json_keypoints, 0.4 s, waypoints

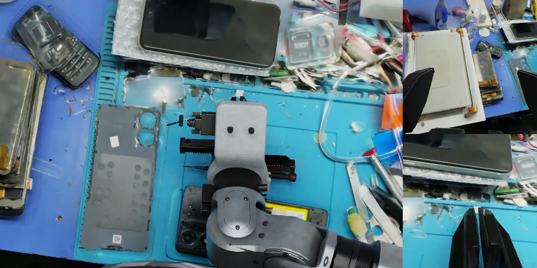R 256 -53 29, 81 -3 -58, -3 -100 1, 2. L 150 288 272, 77 -27 -58, -32 -95 2, 82. Camera 147 -5 860, 9 -1 -100, 2 -100 1
{"right": {"points": [158.2, -49.2, 99.0, 256.1, -41.4, 29.2, 255.5, -63.8, 29.4]}, "left": {"points": [58.2, 320.4, 341.8, 134.2, 239.8, 273.1, 166.8, 336.2, 271.4]}}

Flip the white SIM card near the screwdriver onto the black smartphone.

{"right": {"points": [171.0, -22.8, 90.7, 270.0, -34.8, 21.2, 258.2, -71.7, 21.6]}}
